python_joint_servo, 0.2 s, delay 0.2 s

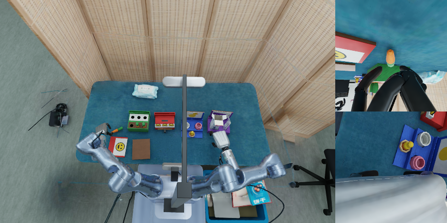R joints 17 -72 -6 -114 -86 84 -35, 303 -246 171, 24 44 -87, 89 27 38, 43, tips -10 93 120, -25 127 143, -25 80 84, -39 82 69, -57 80 62. L joints -42 -75 23 -80 29 61 -18, 392 454 44, 37 -64 -67, 87 49 1, 32, tips 27 93 116, 56 118 140, 46 80 85, 53 84 62, 67 80 48. Camera -134 30 1366, 47 1 -88, 3 -100 0
right.servo_j([0.288, -1.258, -0.098, -1.983, -1.502, 1.463, -0.606])
right.gripper.move(0.043)
right.move_thumb(-0.010, 0.093, 0.120)
right.move_index(-0.025, 0.127, 0.143)
right.move_middle(-0.025, 0.080, 0.084)
right.move_ring(-0.039, 0.082, 0.069)
right.move_little(-0.057, 0.080, 0.062)
left.servo_j([-0.737, -1.313, 0.398, -1.391, 0.511, 1.066, -0.309])
left.gripper.move(0.032)
left.move_thumb(0.027, 0.093, 0.116)
left.move_index(0.056, 0.118, 0.140)
left.move_middle(0.046, 0.080, 0.085)
left.move_ring(0.053, 0.084, 0.062)
left.move_little(0.067, 0.080, 0.048)

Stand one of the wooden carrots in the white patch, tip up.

right.gripper.move(0.041)
left.servo_j([-0.729, -1.332, 0.395, -1.365, 0.517, 1.062, -0.318])
left.gripper.move(0.031)
left.move_thumb(0.027, 0.093, 0.115)
left.move_index(0.056, 0.117, 0.140)
